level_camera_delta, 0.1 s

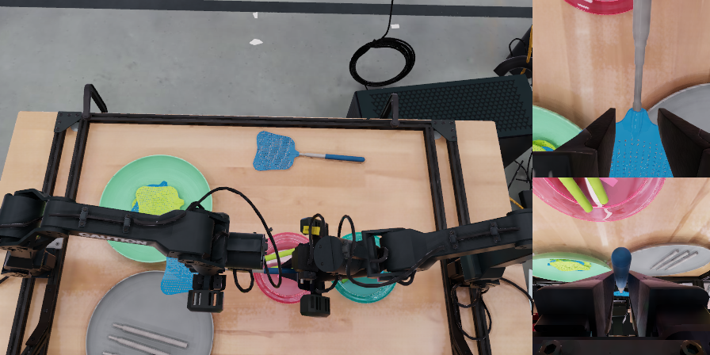R 45 897 166, -73 68 2, -3 -1 -100, 12. L -96 896 170, 3 100 0, -4 0 -100, 29. Camera 1021, 1 93 37, 100 -1 0

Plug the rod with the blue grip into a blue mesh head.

R500500500500500500488 L502500500500500500515
